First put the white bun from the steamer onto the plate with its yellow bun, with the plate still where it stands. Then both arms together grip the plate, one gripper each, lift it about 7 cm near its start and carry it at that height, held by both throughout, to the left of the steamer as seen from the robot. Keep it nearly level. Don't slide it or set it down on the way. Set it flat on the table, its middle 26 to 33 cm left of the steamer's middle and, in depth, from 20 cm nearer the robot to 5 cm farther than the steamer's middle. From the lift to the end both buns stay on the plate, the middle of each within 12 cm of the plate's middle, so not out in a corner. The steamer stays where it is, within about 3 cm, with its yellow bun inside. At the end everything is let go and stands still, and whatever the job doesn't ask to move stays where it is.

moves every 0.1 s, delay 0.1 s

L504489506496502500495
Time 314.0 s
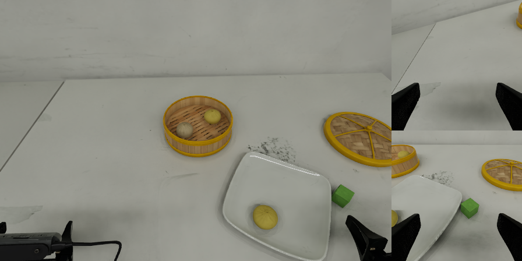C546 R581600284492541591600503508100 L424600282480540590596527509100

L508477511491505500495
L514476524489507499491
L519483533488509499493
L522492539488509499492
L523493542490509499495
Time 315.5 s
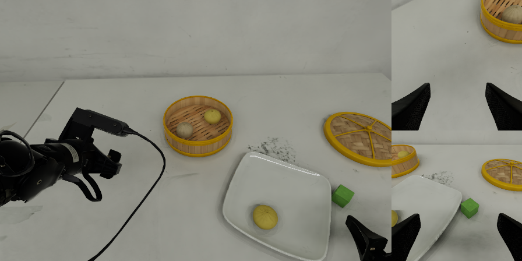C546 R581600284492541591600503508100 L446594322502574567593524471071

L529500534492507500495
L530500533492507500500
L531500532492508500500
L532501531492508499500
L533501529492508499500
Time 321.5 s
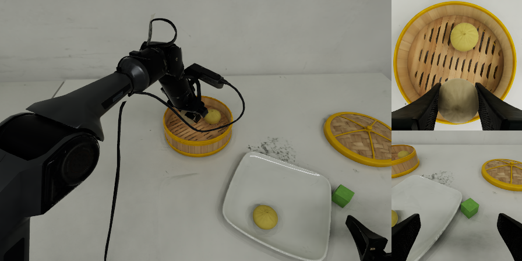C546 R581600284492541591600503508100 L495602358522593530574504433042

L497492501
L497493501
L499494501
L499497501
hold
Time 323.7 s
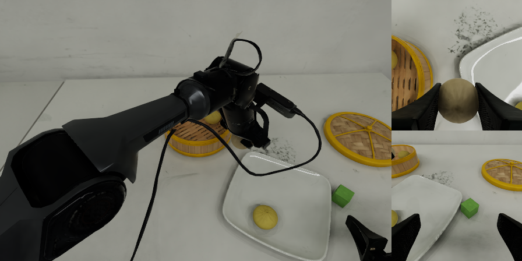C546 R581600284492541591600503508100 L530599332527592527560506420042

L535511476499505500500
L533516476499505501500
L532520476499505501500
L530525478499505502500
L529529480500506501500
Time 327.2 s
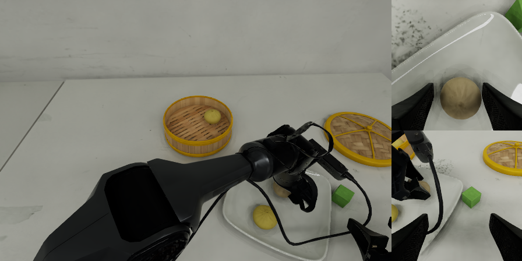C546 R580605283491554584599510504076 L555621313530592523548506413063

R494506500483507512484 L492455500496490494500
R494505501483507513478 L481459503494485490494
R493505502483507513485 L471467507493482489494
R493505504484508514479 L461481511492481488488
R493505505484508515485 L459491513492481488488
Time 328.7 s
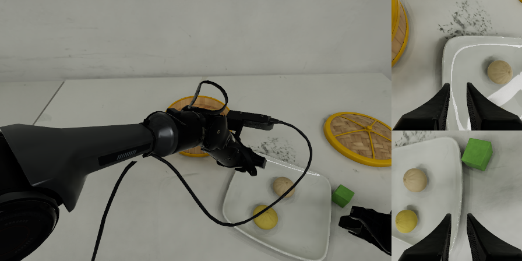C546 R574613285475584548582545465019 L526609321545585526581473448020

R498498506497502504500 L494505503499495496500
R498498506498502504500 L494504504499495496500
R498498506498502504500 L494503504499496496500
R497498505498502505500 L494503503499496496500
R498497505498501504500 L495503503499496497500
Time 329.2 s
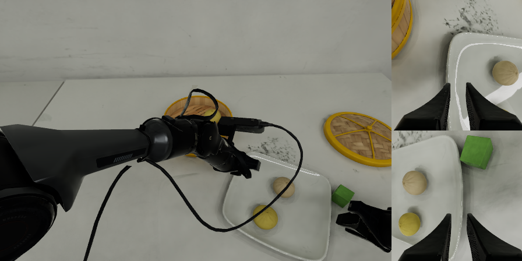C546 R574614287472584546578548460019 L524613321547584527583468453019

R498497504499500503500 L497500503500497497500
R499497504 L498498503
R499497503 L498497502
R499497503 L498497502
R499497503 L498497502
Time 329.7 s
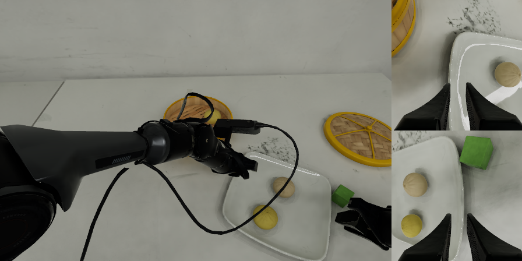C546 R573614287471584545577549458019 L524614321548583528583466455019

R499497502 L498496502
R500498501 L499497502
L499498501
hold
hold
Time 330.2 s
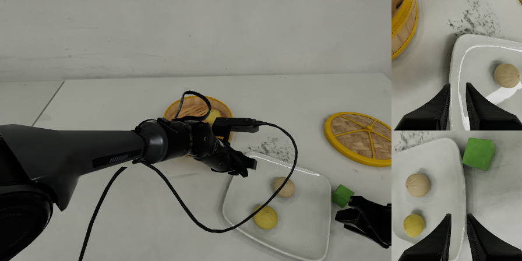C546 R573613288470584545576550459019 L523613321549582528583466456019

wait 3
R499510501 L499510501
R499517502 L498517502
R499521502 L498520503
R500517500 L499517503
R498514500 L501516501
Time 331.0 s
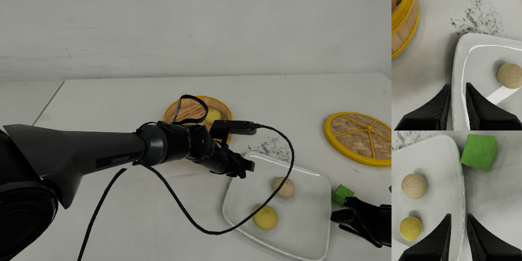C546 R573618289469584545576551459019 L523617322550582529583465456019

R496513500 L502515499
R496513499 L503515499
R497513498 L503515499
R497512498 L503514498
R497512498 L504514497
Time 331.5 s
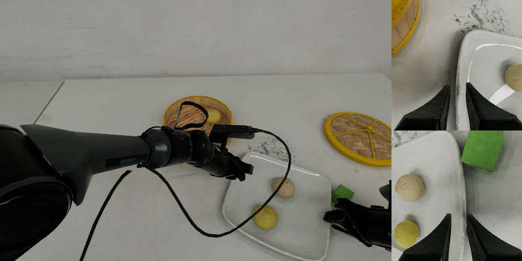C546 R571621291468583546576551459019 L523620323550582529583465456019

R497512498 L505514496
R498510496 L504511496
R499507495 L503509496
R500506495 L502507496
R501505494 L502506497
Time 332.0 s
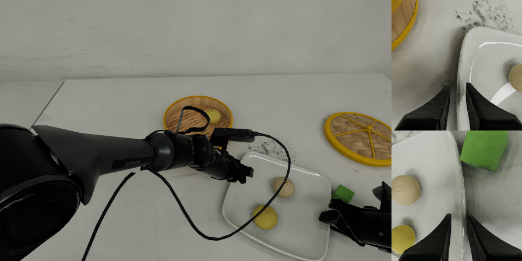C546 R570623292469583546576551459019 L524622323550582529583465457019

R501505494 L502506497
R500505494 L503506497
R500504495 L502505497
R500503497 L501503499
R500501498
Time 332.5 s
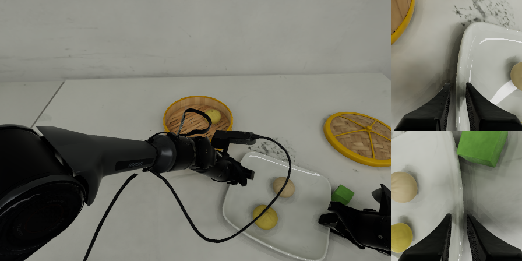C546 R570624290469584544576550458019 L524624322549582529583465456019

hold
hold
hold
hold
R500500500500501500481 L500500500500500500481
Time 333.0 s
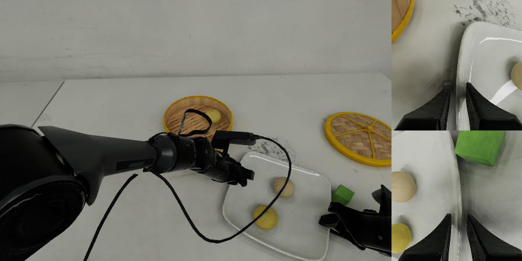C546 R570625290470584544576549458019 L524624322549582528583466456019

R500500500500500500481 L500499500500500500481
R501501499499500499489 L499500500500500501490
R501501500499500499489 L498500501500500501490
R501501500500500499489 L499500501499500500490
R501493499 L499492500
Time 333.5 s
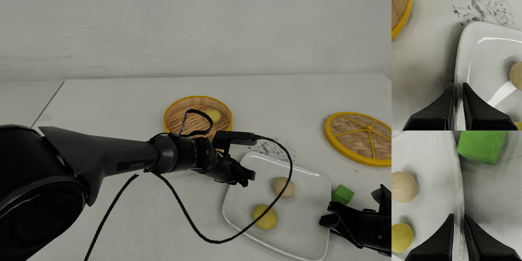C546 R570624290469584544575550457012 L525624321549582528583465456011

R501484499 L499484499
R500471497 L499471497
R499460499 L497457498
R499451502503499499490 L497447501504500499490
R499448502504499498490 L497444501505500499490
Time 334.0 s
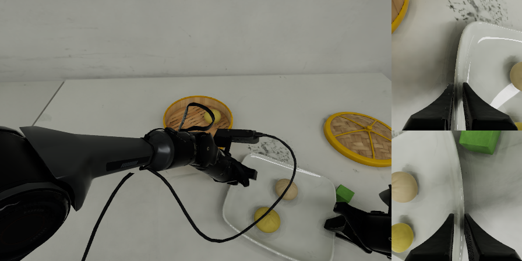C546 R569618286469586541574549455012 L524618318548584524583465457011

R500462503504499498490 L499458502504500499490
R501477504503499499490 L500472504504500499490
R502487505503499499490 L501482505504500499490
R502489506504499498490 L501484506504500498490
R502489507504499498490 L501483507505501498490
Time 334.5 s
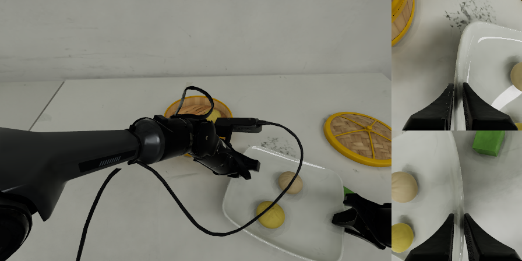C546 R568609285469586540575549455012 L523610317547585524584465458011

R502489508504499499490 L501483508505501498490
R502490507504499499490 L501485507504500498490
R502493505503499499490 L501488505504501499490
R500497503 L500493503
R500499501 L500496502
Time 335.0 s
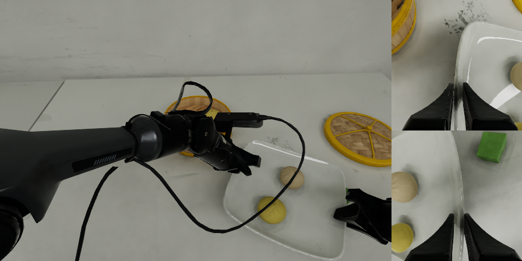C546 R569607287469585543575549457012 L523607318548583527584466457011

L501498501
L501498501
L500498501
hold
R490501501500499500490 L490499501501500500490
R480501502500498500490 L479500500500499500490
R471501503500497500490 L467502499500497500490
R466501503500496499490 L462504498499496499490
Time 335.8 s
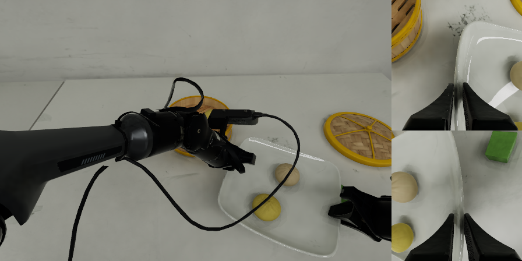C546 R565606288468584544575551458012 L519605319548583528583467456011

R463502504499496499490 L459507499499495499490
R463502505499497499490 L458507500499495499490
R463502505499496499490 L459506500499495499490
R463502505499497499490 L459506500499495500490
R463504504498497498490 L459506500499495500490
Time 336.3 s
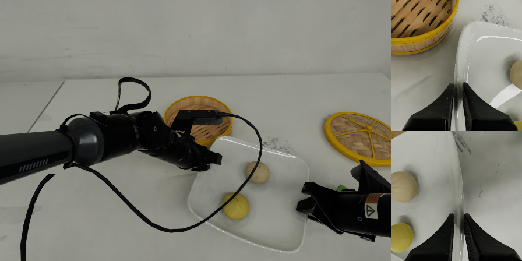C546 R549605291466584543578550463012 L502605319547582531585466460011

R464505503498497498490 L460506499498496499490
R464505503498497498490 L460507499498496499490
R465506503498497498490 L460507498498496499490
R465505503498497498490 L460506499498495499490
R465505503498497498490 L460506499498496499490
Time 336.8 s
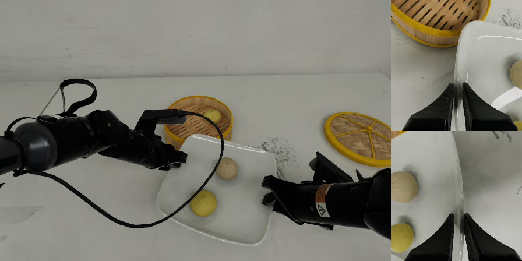C546 R531605295464584542580550468012 L483605320546582535587466464011

R465505504498497498490 L460506499497496499490
R465505504498497498490 L460506499497496499490
R465505504498497497490 L461505499498495499490
R466505504498497497490 L461506499498495498490
R466505504498498497490 L462506500498495498490
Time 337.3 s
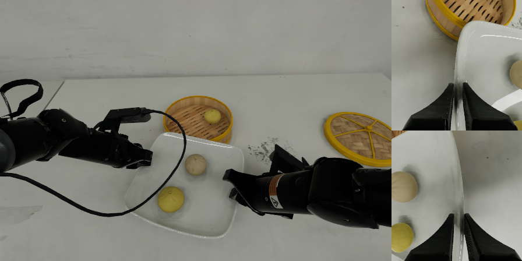C546 R516605299462583540582551472012 L466604321544582537589467468011

R466505504498498497490 L463506500497496498490
R466504505498498497490 L463505500497496498490
R467504505498498497490 L464505501497496497490
R467504506498498497490 L465505502497496497490
R468505506497497497490 L466506503497496496490
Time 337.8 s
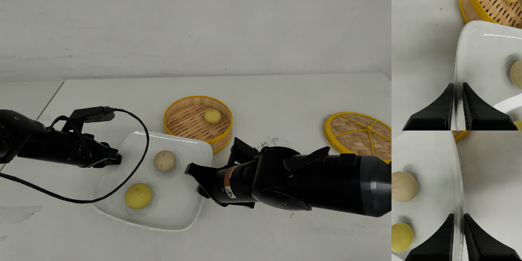C546 R497605303459583538583551477012 L446604323541582540591468473011

R468504506497497496490 L466506503497496496490
R468504506497497496490 L466506503497496496490
R468504505497498496490 L466505504498497496490
R468505505497498497490 L467505504498497496490
R468505506497498497490 L467505505498497496490
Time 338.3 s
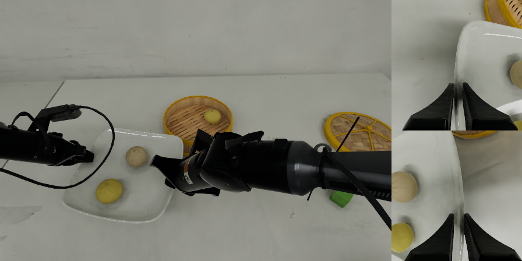C546 R481605308458583536584550482012 L429604325539582542592467479011

R468505506497498497490 L467505505497497496490
R467504506497498497490 L466504505497497496490
R467504506497498496490 L466504505498496496490
R468507506497498496490 L467507505498496496490
R469510506497498496490 L468511506498496496490
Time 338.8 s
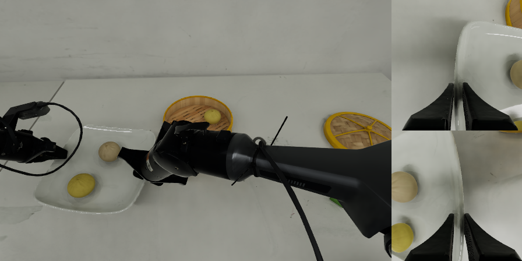C546 R466605313456583534585551486012 L413604328536582544593468483011

R478523504497499497490 L477522505498497495490
R486532501496499497490 L486531503498498495490
R496528498496500496490 L495527502498499495490
R501527499498500496490 L501525503499499496490
R505526498498500496490 L505523502500499496490
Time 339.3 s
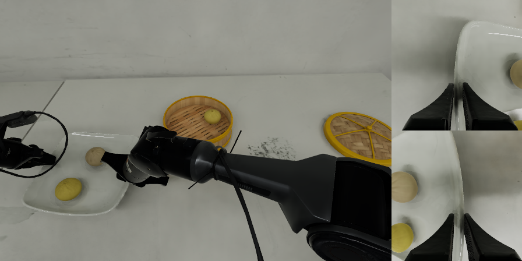C546 R456613315456584531586550487012 L403613328536583543593467485011

R506527498498500496490 L506523502500499496490
R507526497498501496490 L507522502500499496490
R507520497498501497490 L507517502500499496490
R508518497498501497490 L507514502500499496490
R508517497498501496490 L507513501500499496490
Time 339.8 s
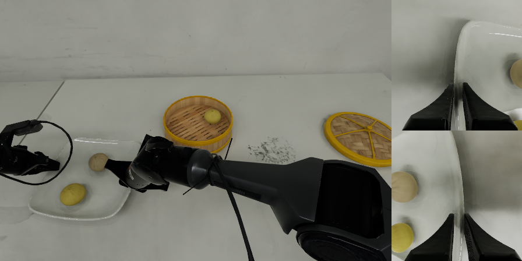C546 R456619315456584531586550487012 L403619329536583543593467485011

R508517497498501496490 L507514501500499496490
R508518497498501496490 L507514501500499496490
R508518496498501496490 L507514501499499496490
R508516496498501496490 L507512501499499496490
R509513496498501496490 L508509501499499496490
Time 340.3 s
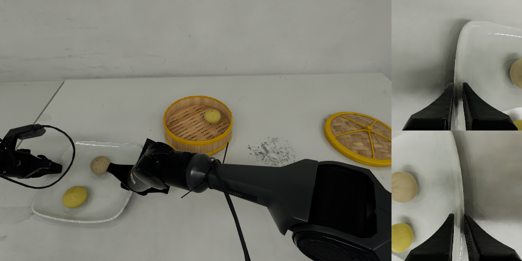C546 R456622315456584532586550487012 L402622329536582543593467485011

R509511496498501496490 L508508501500498496490
R509510497498501496514 L508506501500498496514
R509509496498501496506 L508506501499498496507
R509508496498501496500 L509505501499498495500
R506507496497501498500 L511507499497497493500
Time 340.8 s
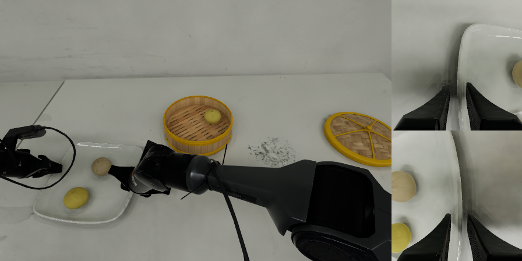C546 R457624315457585532587548488019 L401623330534583545594470484019

R504506497498501499500 L510507498497498493500
R504506498 L509508496497498494500
R503505498 L508506496497499495500
R502505498 L507504497498500497500
R502505498 L505503497
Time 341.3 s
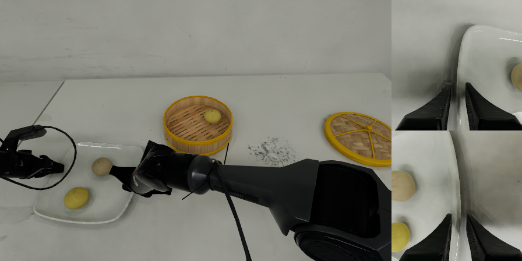C546 R457624315457585532587548488018 L402623330536582545593466487018

R502505499 L503502498
R502505499 L502501499
R501503499
R501503499
R501503499
R501503499
R501503499
R500503499
R500502500
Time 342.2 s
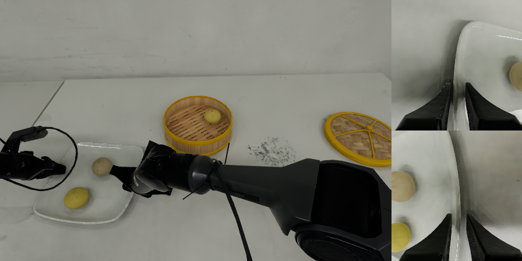C546 R457624315457585532586549487018 L403624329537581544593465487018

R501502500
R500502499
R500502500
R500502500
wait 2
R506491499 L496488501
R511480498 L492477501
R514469498500500499507 L489465502500500500507
R514459499500500500507 L488458503501500501507
R509450502502500502509 L488457501501499501509
R503444504503499505506 L489459500500499502506
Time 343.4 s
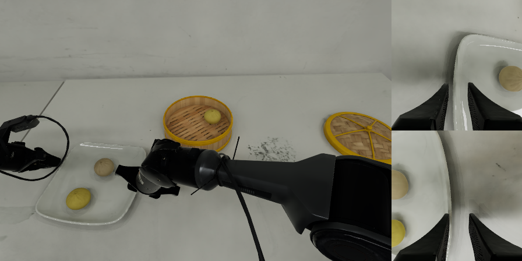C546 R464621313463589528589542484026 L402615330539581544592463486025

R497453505504499506500 L491471500
R493462506505499507500 L493484500
R491469506505499507500 L494492500
R490471506505499507500 L494494500
R490471506505499507500 L494494500
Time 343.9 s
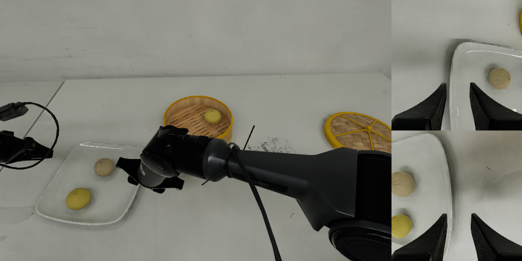C546 R466615312465590527590540484030 L401608330539581543592463487029

R490471507505499508500 L494494500
R491475506504499507500 L495495500
R493484505503499505500 L496496500
R496492503502500503500 L498498500
R498498501
